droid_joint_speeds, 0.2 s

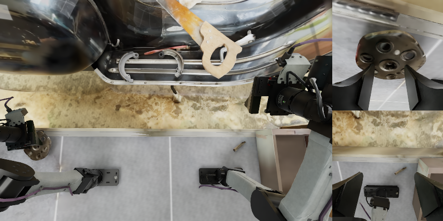R joints -11 85 110 -88 -6 -10, 270 -318 320, 48 2 -88, 1 -100 -1, 87. L joints 56 106 73 -58 0 42, 147 541 56, -1 -2 -100, 24 -97 2, 50. Camera 146 -1 824, 19 -4 -98, -1 -100 4

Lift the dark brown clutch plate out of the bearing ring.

[0.00, 0.00, 0.00, 0.00, 0.00, 0.00, 0.00, 0.00, -0.01, -0.04, 0.05, -0.01, -0.01, 0.53]
